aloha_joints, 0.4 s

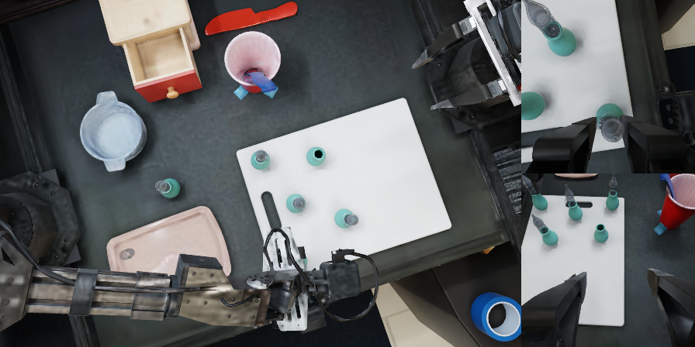R joints 6 -68 59 -2 49 2, -15 -263 220, -5 76 -65, 100 7 0, 61. L joints -28 23 -1 9 47 -24, -223 -7 80, -6 -36 -93, -99 16 0, 24. Camera -106 25 753, 8 -3 -100, -32 -95 0
[-0.484, 0.405, -0.010, 0.158, 0.815, -0.417, 0.38, 0.103, -1.190, 1.031, -0.028, 0.859, 0.038, 1.00]

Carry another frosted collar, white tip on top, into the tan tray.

[-0.490, 0.291, 0.036, 0.149, 0.867, -0.409, 0.18, 0.103, -1.190, 1.031, -0.028, 0.859, 0.038, 1.00]
